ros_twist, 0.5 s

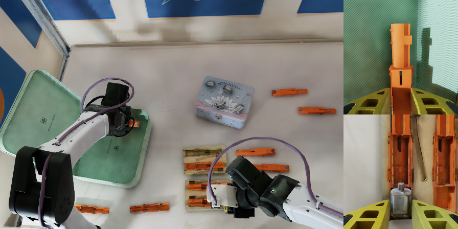R 143 -70 31, 1 43 -90, 100 5 3, 19. L 394 276 43, 38 13 -91, 92 -12 37, 18. Camera 11 7 856, 45 11 -89, 5 -99 -10

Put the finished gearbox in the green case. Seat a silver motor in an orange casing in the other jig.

right_twist: {linear: {x: 0.001, y: 0.001, z: 0.000}, angular: {x: 0.00, y: -0.01, z: 0.01}}
right_gripper: {position: 0.031}
left_twist: {linear: {x: 0.000, y: 0.002, z: 0.000}, angular: {x: 0.00, y: 0.00, z: 0.00}}
left_gripper: {position: 0.033}
